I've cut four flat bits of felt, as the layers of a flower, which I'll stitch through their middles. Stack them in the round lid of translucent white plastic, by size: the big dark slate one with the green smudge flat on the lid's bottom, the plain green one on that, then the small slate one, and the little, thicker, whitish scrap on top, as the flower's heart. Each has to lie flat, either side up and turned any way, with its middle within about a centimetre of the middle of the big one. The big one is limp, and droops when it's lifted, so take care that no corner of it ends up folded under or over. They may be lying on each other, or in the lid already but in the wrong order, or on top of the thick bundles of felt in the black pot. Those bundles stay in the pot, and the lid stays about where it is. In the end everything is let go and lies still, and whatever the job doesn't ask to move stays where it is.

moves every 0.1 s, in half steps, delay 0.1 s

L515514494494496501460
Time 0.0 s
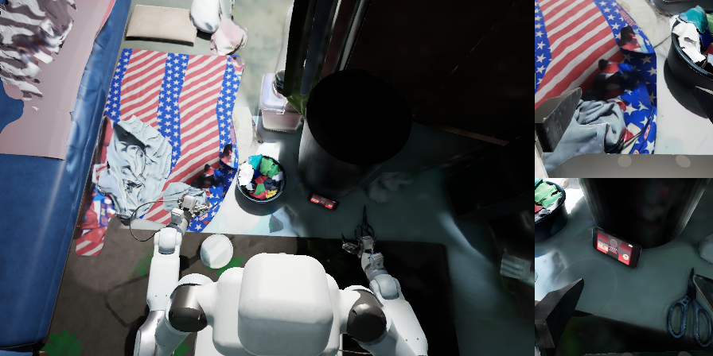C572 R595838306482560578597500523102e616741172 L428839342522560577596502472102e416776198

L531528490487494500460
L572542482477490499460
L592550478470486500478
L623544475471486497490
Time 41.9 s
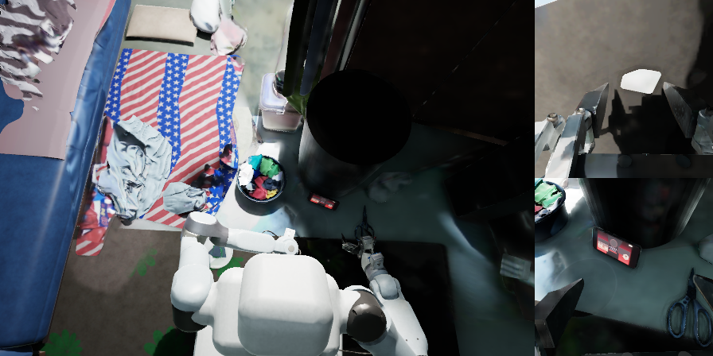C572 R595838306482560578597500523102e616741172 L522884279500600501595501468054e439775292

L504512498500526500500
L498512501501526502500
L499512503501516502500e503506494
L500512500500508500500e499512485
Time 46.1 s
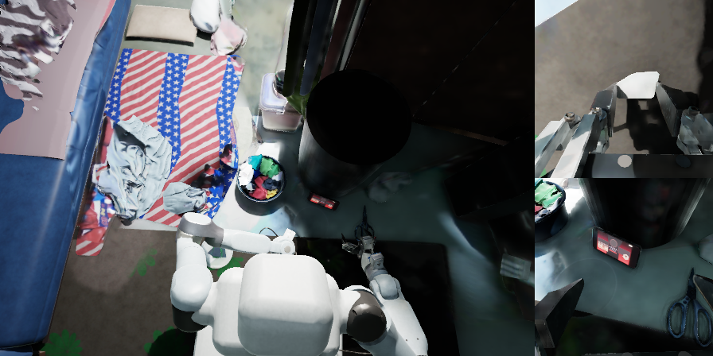C572 R595838306482560578597500523102e616741172 L516881279500600502589501455038e431773290

L378494504500480500490
L379498503499480498490e387468449
L377502500499480498490e391466440
L376502496497478499490
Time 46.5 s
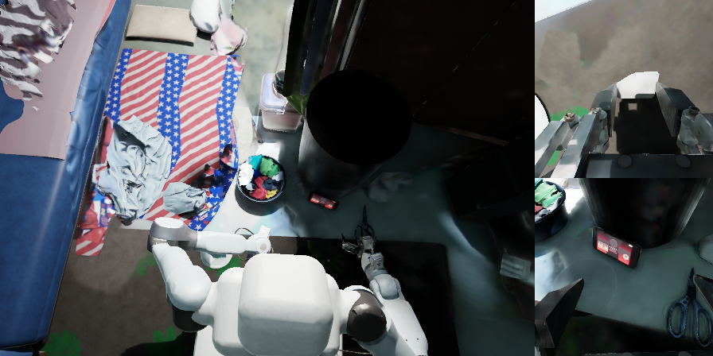C572 R595838306482560578597500523102e616741172 L491880281499600502595501469038e410766284

L376502501498478501490
L376502505500478500490
L379504503500480500490e425446440
L379504503500480500490e433448438
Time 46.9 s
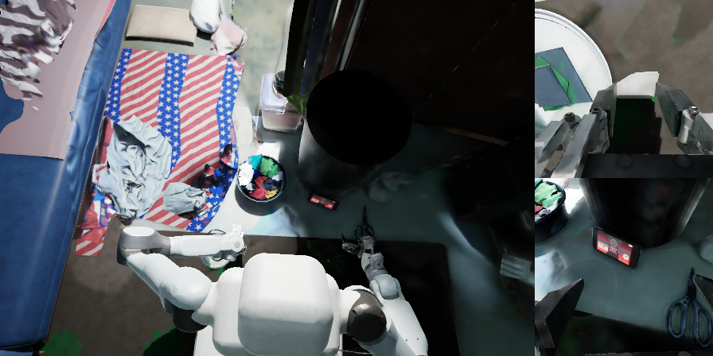C572 R595838306482560578597500523102e616741172 L466880282499600501599501484038e392756274

L401510501500484500490
L412514502499488503490
L444516501500492500490
L457516500500494500490
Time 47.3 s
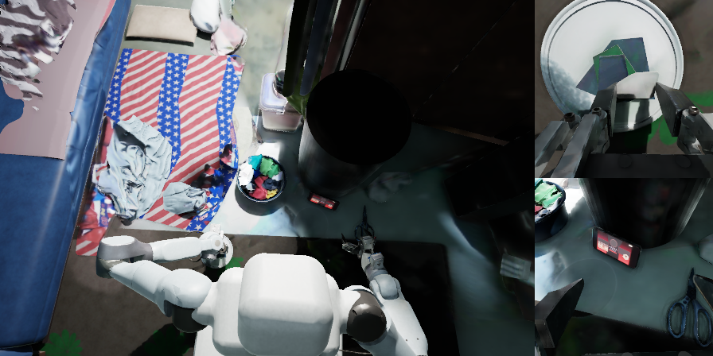C572 R595838306482560578597500523102e616741172 L447882283499600501600501495038e382747265

L480510497
L490506498
hold
hold
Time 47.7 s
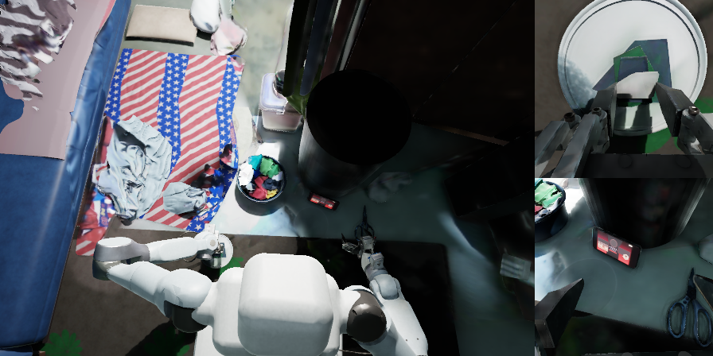C572 R595838306482560578597500523102e616741172 L443884283499600501600501497038e381746264

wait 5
L499508498
L499516498
L499512498498500501514
L499504498498500501510
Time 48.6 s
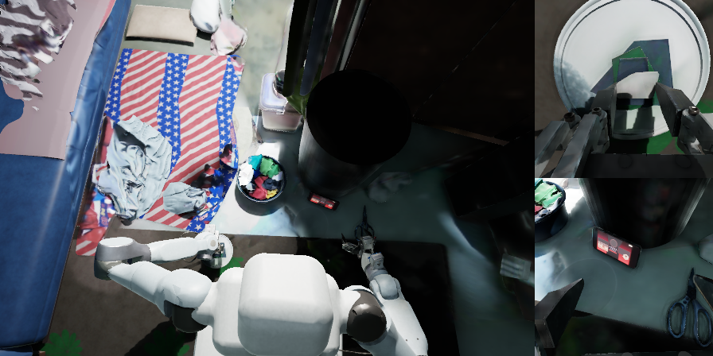C572 R595838306482560578597500523102e616741172 L443886283499600501600501497038e382747264

L499500498500500500507
hold
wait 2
L499478498
L500458500
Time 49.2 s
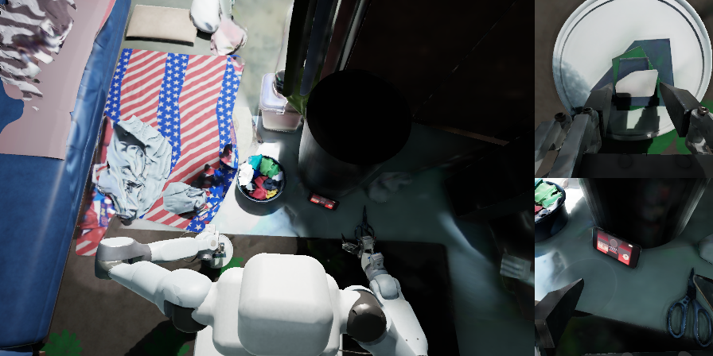C572 R595838306482560578597500523102e616741172 L443885283499600501600501497047e381746264

L504434503
L507418505
L507432505
L509452504
